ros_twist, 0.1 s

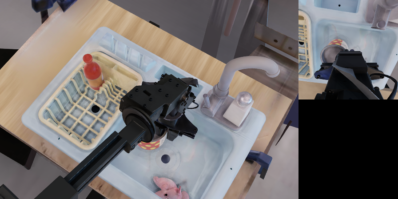R 316 -33 117, -1 0 -100, 15 -99 -1, 12. Camera 110 -136 738, 35 24 -91, 56 -83 0

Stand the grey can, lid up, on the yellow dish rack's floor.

twist: {linear: {x: 0.004, y: -0.002, z: 0.012}, angular: {x: 0.02, y: -0.03, z: 0.02}}
gripper: {position: 0.000}
